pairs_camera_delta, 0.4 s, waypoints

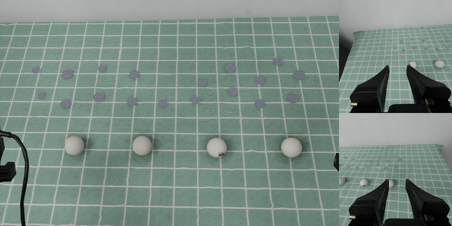R 289 34 523, -4 -41 91, 100 -3 3, 38. L -286 50 541, 0 -38 92, 100 3 2, 38. Camera 689, -4 -47 -88

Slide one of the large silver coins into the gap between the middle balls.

R: position x=-6 y=-74 z=+82 rotation rx=-26.9 ry=+0.2 rz=-1.2 grip=-1 | L: position x=+45 y=-88 z=+57 rotation rx=-22.2 ry=+3.4 rz=+4.0 grip=-1
